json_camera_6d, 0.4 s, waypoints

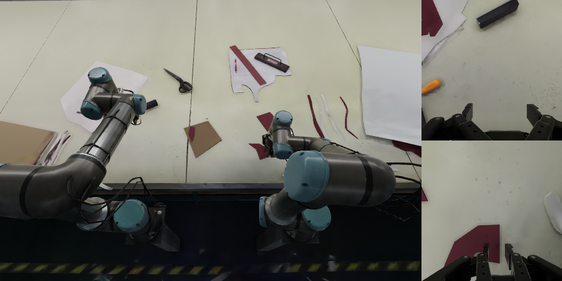R 303 66 1174, 1 52 86, 36 80 -48, 30. L -414 -83 1086, 1 52 85, 100 -2 -1, 88. Camera 1083, -1 -52 -85
{"right": {"position": [0.303, 0.066, 1.174], "rotation": [0.931, -0.316, 0.182, 0.364, 0.797, -0.482], "gripper": 0.030}, "left": {"position": [-0.414, -0.083, 1.086], "rotation": [-0.011, -0.852, 0.523, 1.000, -0.017, -0.006], "gripper": 0.088}}

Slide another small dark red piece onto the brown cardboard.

{"right": {"position": [0.302, 0.072, 1.182], "rotation": [0.929, -0.321, 0.185, 0.371, 0.794, -0.483], "gripper": 0.030}, "left": {"position": [-0.424, -0.083, 1.083], "rotation": [-0.013, -0.854, 0.521, 1.000, -0.017, -0.003], "gripper": 0.087}}
